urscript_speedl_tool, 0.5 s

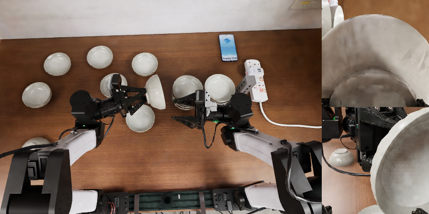R 40 587 216, -99 0 10, 10 3 99, 51. L -64 581 263, 94 1 35, 0 -100 3, 57. Camera 793, -1 93 36, 100 1 0

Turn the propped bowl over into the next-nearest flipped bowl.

speedl(in_tool([-0.003, -0.003, 0.053, 0.01, 0.01, 0.00]), a=5) # right
rq_move(115) # right
speedl(in_tool([-0.001, 0.002, 0.001, 0.00, -0.01, 0.00]), a=5) # left
rq_move(213) # left
